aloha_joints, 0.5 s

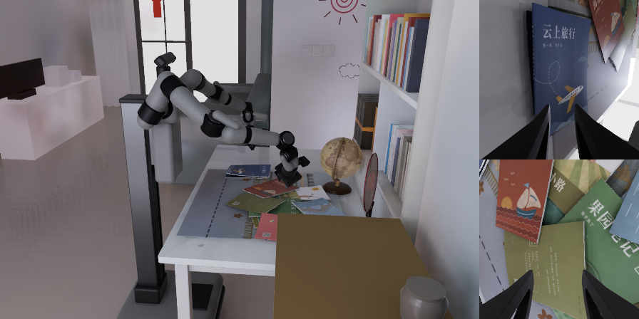R joints -56 23 -52 -60 31 54 -66, 505 -94 135, -17 58 -80, 68 -51 -52, 42. L joints -35 61 -37 -39 39 43 -95, 336 477 101, 17 -77 -61, -1 -62 78, 22. Camera 461 -1761 845, -8 94 -34, 100 9 0
[-0.605, 1.065, -0.645, -0.680, 0.675, 0.742, -1.652, 0.24, -0.971, 0.396, -0.909, -1.049, 0.534, 0.936, -1.145, 0.47]

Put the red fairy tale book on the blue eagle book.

[-0.605, 1.065, -0.645, -0.680, 0.675, 0.742, -1.652, 0.25, -0.832, -0.012, -0.711, -0.669, 0.403, 1.030, -1.058, 0.49]
